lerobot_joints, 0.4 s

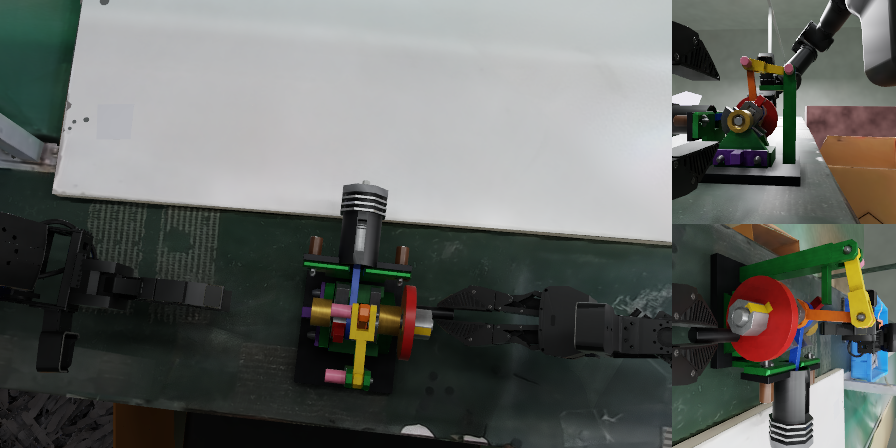R joints -57 -84 106 -116 -38 -20 32, 260 -132 36, 2 86 -51, 100 -2 0, 15. L joints -92 69 -140 -98 -61 -31 63, 251 155 77, -2 -100 0, 0 0 -100, 59. Camera 203 9 893, 18 2 -98, 9 -100 0
{"right_j1.pos": -57.0, "right_j2.pos": -84.2, "right_j3.pos": 106.1, "right_j4.pos": -116.1, "right_j5.pos": -38.1, "right_j6.pos": -20.0, "right_j7.pos": 32.4, "right_grip.pos": 14, "left_j1.pos": -91.6, "left_j2.pos": 69.0, "left_j3.pos": -140.2, "left_j4.pos": -98.3, "left_j5.pos": -61.4, "left_j6.pos": -31.1, "left_j7.pos": 63.1, "left_grip.pos": 54}

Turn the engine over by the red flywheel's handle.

{"right_j1.pos": -55.1, "right_j2.pos": -85.5, "right_j3.pos": 107.6, "right_j4.pos": -117.8, "right_j5.pos": -35.2, "right_j6.pos": -21.4, "right_j7.pos": 29.7, "right_grip.pos": 0, "left_j1.pos": -91.6, "left_j2.pos": 69.0, "left_j3.pos": -140.2, "left_j4.pos": -98.3, "left_j5.pos": -61.4, "left_j6.pos": -31.1, "left_j7.pos": 63.1, "left_grip.pos": 56}
